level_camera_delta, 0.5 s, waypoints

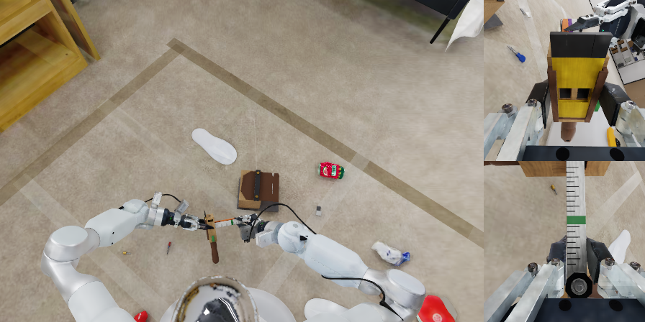R 0 1285 339, -64 67 37, -13 -57 81, 18. L -100 1279 317, 96 26 -12, 15 -82 -55, 44. Camera 1531, 2 90 43, 100 -2 0

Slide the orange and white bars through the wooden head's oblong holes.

R490499498501500501482 L500500500500500500456
